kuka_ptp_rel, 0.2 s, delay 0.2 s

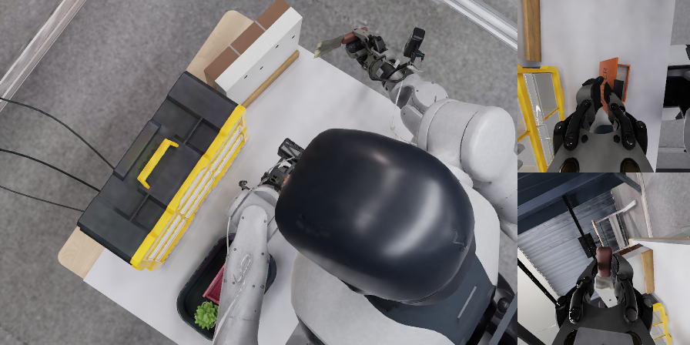R joints -126 -87 116 -104 40 -10 7, 267 -474 160, 89 -38 -26, -11 39 -91, 24. L joints 61 -75 -23 -98 67 -27 -58, 224 -104 125, -2 -53 -85, -100 5 -1, 0. Camera 163 116 1601, 8 -13 -99, -85 -53 0

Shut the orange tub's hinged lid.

R: PTP_REL {A1 -1.61, A2 -1.47, A3 4.70, A4 -4.01, A5 11.81, A6 17.03, A7 -5.20}
R: GRIP(0.0)
L: PTP_REL {A1 1.79, A2 0.60, A3 1.65, A4 1.08, A5 2.95, A6 1.07, A7 2.99}
